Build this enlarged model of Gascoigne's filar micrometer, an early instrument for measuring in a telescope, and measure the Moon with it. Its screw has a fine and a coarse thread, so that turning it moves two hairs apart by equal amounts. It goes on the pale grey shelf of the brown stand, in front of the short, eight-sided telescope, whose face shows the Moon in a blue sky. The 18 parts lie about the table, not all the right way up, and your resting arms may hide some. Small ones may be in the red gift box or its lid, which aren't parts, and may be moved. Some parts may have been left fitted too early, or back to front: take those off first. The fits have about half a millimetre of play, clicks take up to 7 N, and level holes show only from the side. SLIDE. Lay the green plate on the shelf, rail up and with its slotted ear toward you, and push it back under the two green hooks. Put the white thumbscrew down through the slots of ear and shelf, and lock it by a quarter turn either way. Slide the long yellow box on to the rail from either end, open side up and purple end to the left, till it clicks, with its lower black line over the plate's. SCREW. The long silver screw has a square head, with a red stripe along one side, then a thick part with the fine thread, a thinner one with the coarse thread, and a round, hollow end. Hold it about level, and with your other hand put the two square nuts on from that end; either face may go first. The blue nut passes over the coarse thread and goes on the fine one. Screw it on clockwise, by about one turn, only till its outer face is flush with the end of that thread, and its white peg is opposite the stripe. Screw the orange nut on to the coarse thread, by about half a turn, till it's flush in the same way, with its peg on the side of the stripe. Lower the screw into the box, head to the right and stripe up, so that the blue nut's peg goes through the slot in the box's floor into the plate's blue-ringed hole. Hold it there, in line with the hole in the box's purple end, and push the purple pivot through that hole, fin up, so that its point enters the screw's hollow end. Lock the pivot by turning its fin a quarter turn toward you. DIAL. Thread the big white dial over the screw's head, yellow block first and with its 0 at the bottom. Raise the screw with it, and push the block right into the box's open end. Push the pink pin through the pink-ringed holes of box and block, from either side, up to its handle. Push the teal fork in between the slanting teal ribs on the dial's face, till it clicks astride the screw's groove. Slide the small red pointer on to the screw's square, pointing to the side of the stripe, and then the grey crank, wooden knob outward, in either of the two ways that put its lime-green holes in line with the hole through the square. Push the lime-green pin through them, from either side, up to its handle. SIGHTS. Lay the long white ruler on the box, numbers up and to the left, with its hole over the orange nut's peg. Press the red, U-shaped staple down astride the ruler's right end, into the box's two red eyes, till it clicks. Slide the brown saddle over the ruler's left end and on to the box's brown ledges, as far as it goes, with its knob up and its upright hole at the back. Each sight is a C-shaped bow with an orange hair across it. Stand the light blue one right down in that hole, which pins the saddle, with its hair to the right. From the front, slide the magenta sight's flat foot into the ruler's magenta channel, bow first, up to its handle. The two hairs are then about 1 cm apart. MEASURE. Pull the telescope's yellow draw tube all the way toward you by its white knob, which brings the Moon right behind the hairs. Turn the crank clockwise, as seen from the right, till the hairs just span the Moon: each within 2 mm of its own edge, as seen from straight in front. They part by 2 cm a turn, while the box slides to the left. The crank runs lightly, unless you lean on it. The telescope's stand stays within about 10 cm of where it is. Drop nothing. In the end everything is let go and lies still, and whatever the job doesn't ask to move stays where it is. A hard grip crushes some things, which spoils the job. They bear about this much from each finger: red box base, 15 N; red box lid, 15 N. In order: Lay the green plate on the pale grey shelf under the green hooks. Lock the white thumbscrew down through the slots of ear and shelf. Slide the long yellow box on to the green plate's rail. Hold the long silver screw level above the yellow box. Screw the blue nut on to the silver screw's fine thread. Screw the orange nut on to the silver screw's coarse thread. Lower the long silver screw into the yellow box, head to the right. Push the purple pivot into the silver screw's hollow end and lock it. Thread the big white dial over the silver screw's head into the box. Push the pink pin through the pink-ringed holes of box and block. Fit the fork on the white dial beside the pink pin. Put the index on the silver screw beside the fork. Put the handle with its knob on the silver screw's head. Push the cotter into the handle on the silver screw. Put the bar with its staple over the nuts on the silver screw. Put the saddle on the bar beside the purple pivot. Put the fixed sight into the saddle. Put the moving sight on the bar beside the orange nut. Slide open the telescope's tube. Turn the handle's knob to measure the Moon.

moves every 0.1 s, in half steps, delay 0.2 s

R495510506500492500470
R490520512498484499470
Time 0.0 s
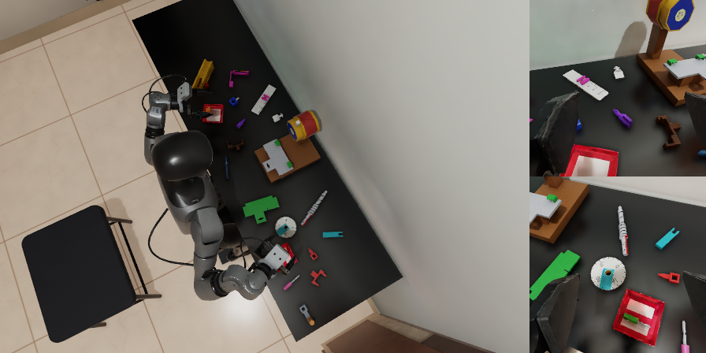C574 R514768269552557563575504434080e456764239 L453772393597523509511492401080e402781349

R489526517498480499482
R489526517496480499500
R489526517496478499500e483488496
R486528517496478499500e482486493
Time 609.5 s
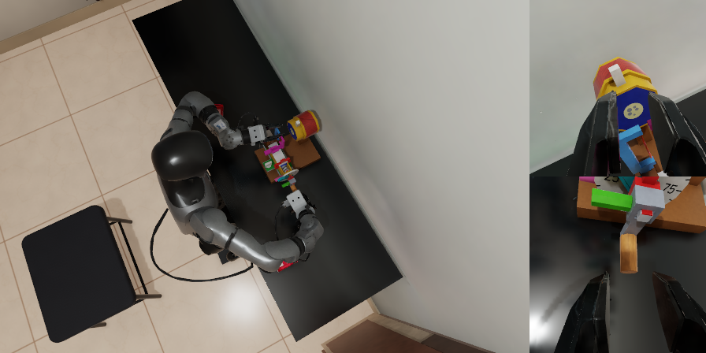C574 R528795314483568572586474544032e504739260 L515760363596511526521533408023e441758386

L512488507481486492500
L509486508482486493500
L509486508482488493500e518502494
L509486508482488493500
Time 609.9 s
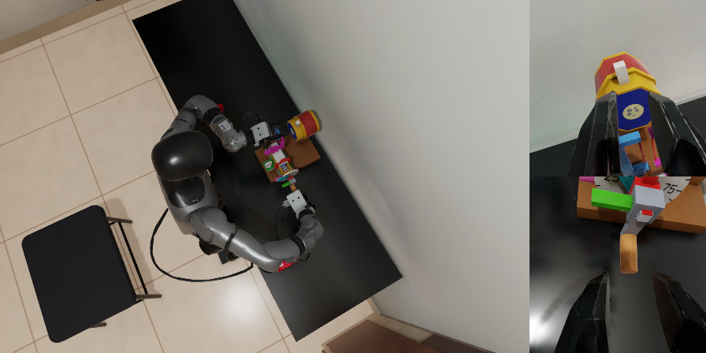C574 R528795314483568572586474544032e504739260 L517761364593515532529522407023e445760384

L511490506482486493500
L509492502484488495500
L509490505484488495500
L508488509485488493500
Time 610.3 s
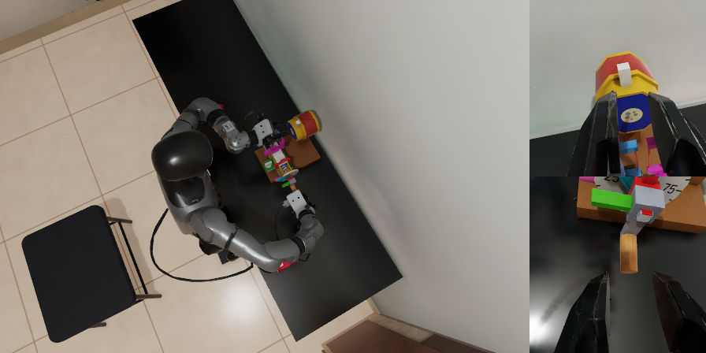C574 R528795314483568572586474544032e504739260 L519761365591518538536512408023e448761383

L509486508482488493500
L509486508482486493500
L509486505484488495500
L505486504489492494500
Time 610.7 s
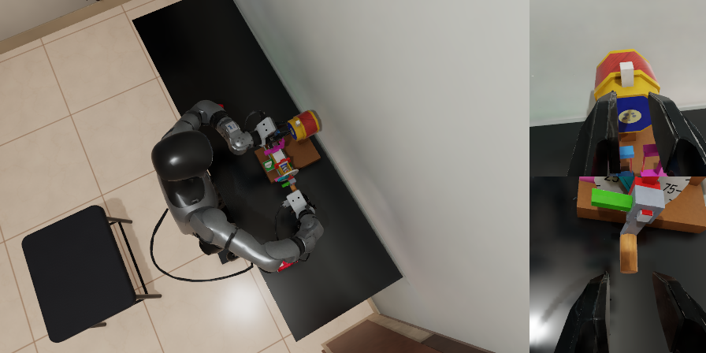C574 R528795314483568572586474544032e504739260 L520761366588521541541505409023e450762381

L502486504495494493500
L502486501498496493500
L502486501498498493500
L502486501501498493500
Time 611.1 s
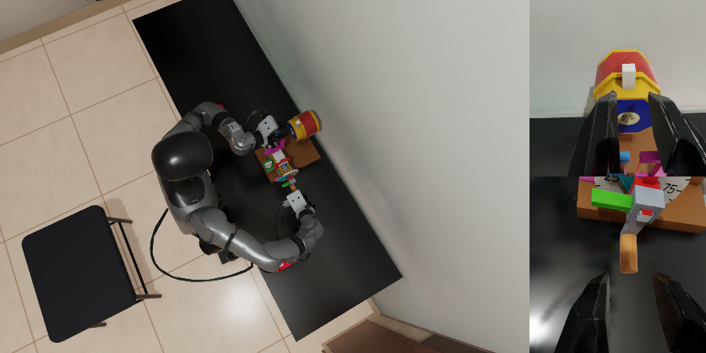C574 R528795314483568572586474544032e504739260 L521761366587524544545501411023e451763380

L502488501501498493500
L500490500
L501494498
hold
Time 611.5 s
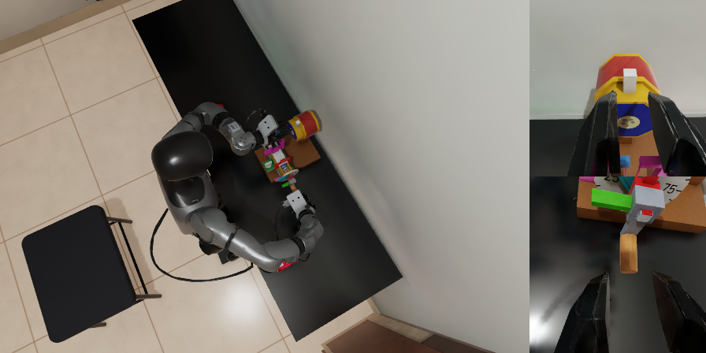C574 R528795314483568572586474544032e504739260 L521760367587521545546499411023e452763380

hold
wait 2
L512506507
L521508512499500502500
L527508514
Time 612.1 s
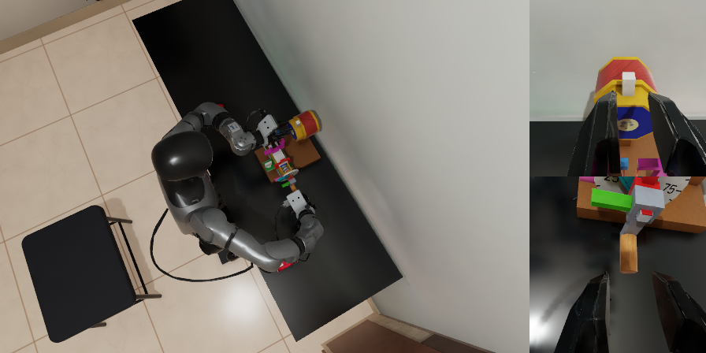C574 R528795314483568572586474544032e504739260 L521759367587521545546499411023e452763380

L522506511
L518506510
L515506510
L515504507
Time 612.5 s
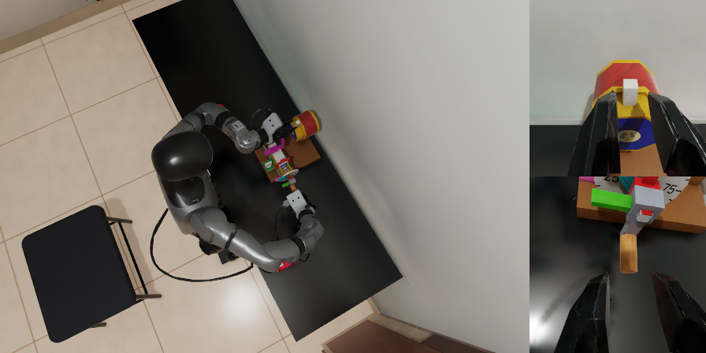C574 R528795314484568572586474544032e504739260 L525761369587522545546499411023e453762379

L513502506
L512502504
L511502506
L509502505
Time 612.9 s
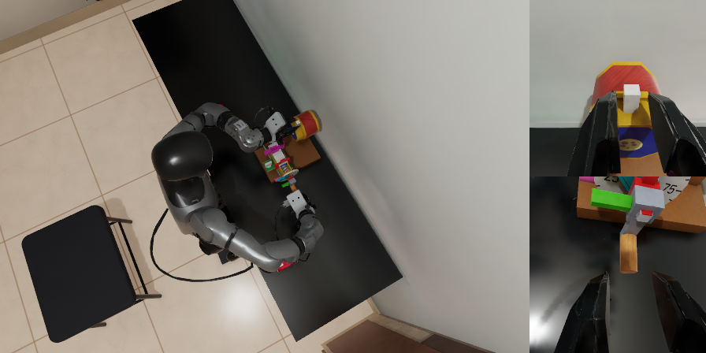C574 R528795314484568572586474544032e504739260 L527761370587522545546499411023e453762379

L506500502
L504500501
hold
hold
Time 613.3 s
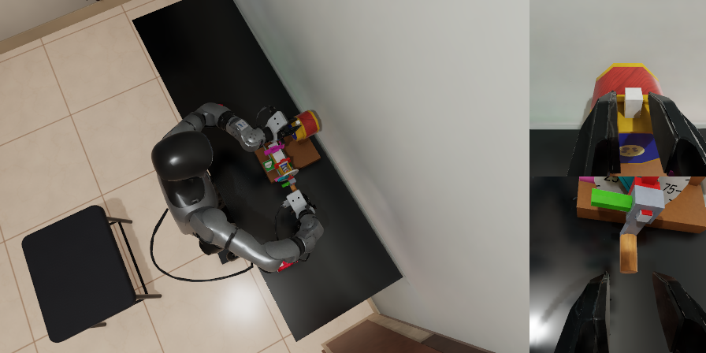C574 R528795314484568572586474544032e504739260 L528762371587522545546499411023e454762379

hold
L500498500499500502477
L500498500500500503477
L500500500500500503489
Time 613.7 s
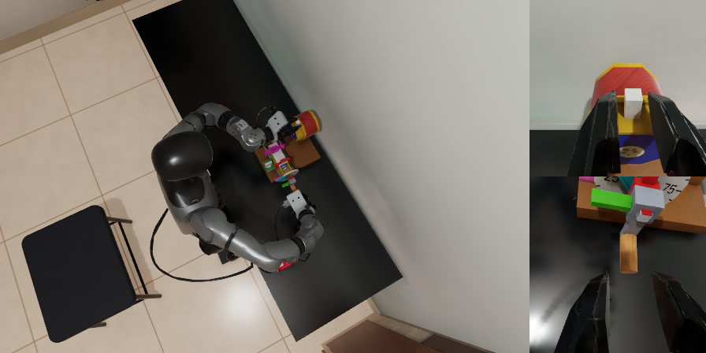C574 R528795314484568572586474544032e504739260 L529762371587522545546499411018e454762379

L500500500499500502489
L500500500500502500489
hold
hold
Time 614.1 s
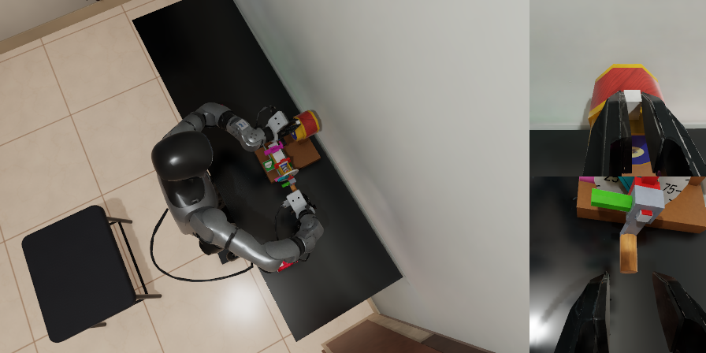C574 R528795314484568572586474544032e504739260 L529761371587522545546499411012e454762379

hold
hold
L485500493
L472502487
L475500487
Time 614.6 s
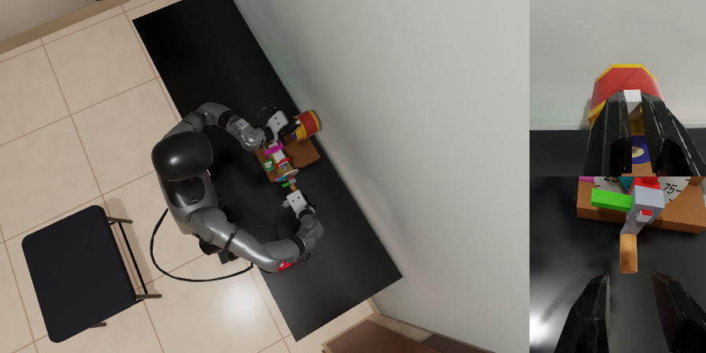C574 R528795314484568572586474544032e504739260 L529761370587522544546499411012e454762379

L476500488
L476502488
L475502487
L484502492
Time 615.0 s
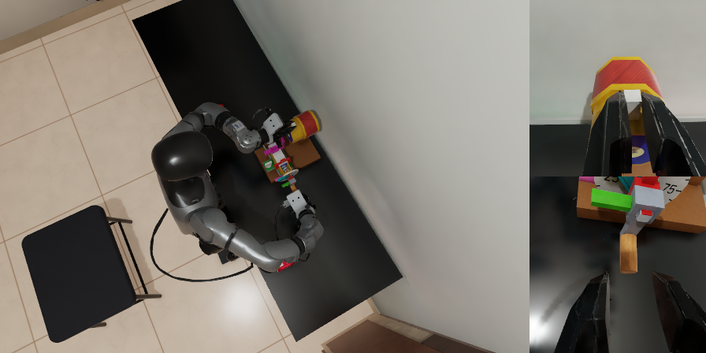C574 R528795314484568572586474544032e504739260 L524761368587522544545500411012e452763380

L485502493
L487502494
L485502493
L487502494
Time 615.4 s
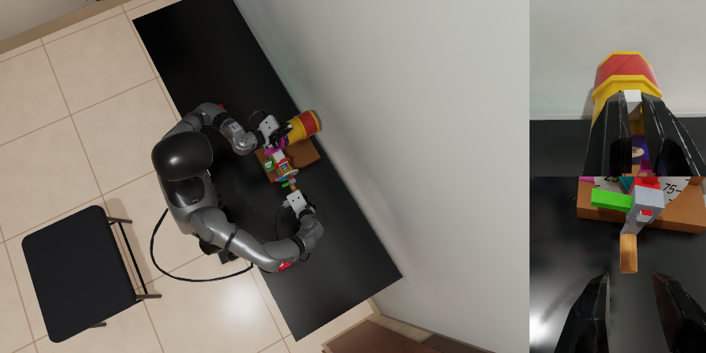C574 R528795314484568572586474544032e504739260 L522761367587522544545499411012e451763380

L487502494
L487502494e498514493
L488502496e499514492
L493500496
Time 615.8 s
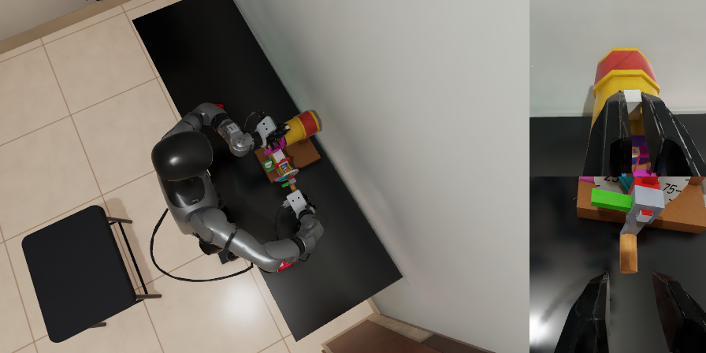C574 R528795314484568572586474544032e504739260 L520761366587522544545499411012e451764380

L496502499
L496502499
L496502499
L496502499
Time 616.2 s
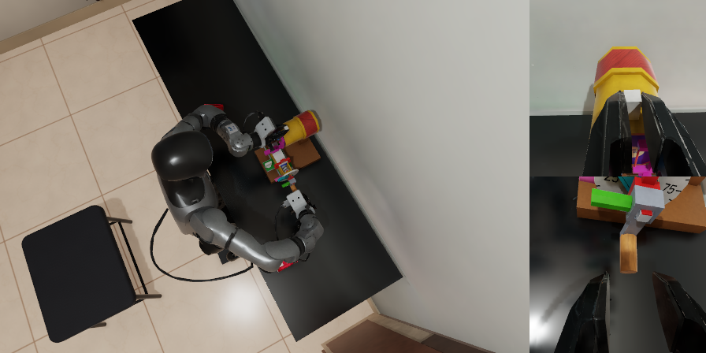C574 R528795314484568572586474544032e504739260 L519761365587522544545499411012e450765379

L496502499
L496502499
L496502499
L496502499
L496502499
L496502499
L496502499
L496502499
L498500499
L500500500
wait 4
L500500500500500500515
L500500500500500500515
L500500500500500500513
hold
hold
hold
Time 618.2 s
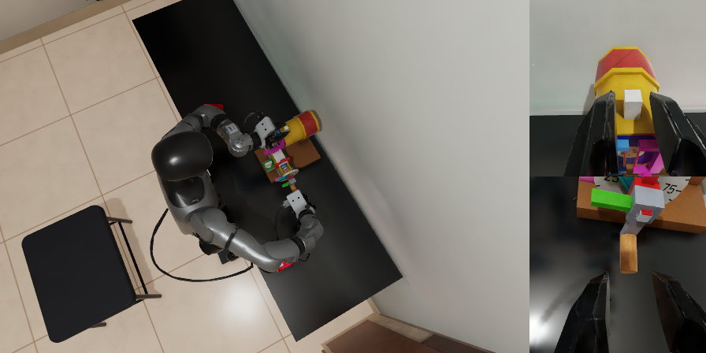C574 R528795314484568572586474544032e504739260 L519761366587522544545499411026e450765379

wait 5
R499506507 L489500494503504497540
R497514516 L479500488502506494540
R495520522 L473500483504508493540
R495524522 L472500480504508493521
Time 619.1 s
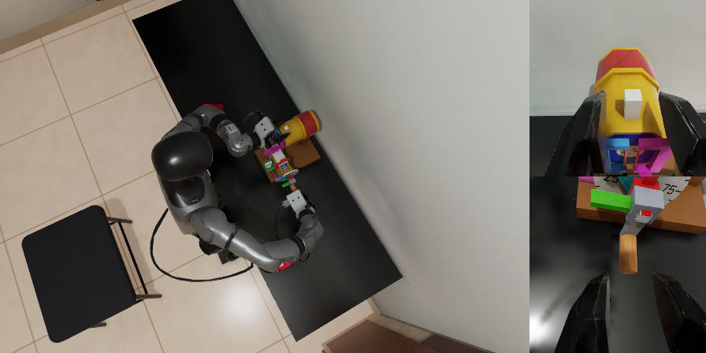C574 R528795315484568572586474544032e505739260 L518761365587521544545500411049e449766379

R496522515 L475500483504506493509
R497520513 L480506484504504493500
R496518512 L484512485505504491500
R496516512 L484514485505504491500e473532486
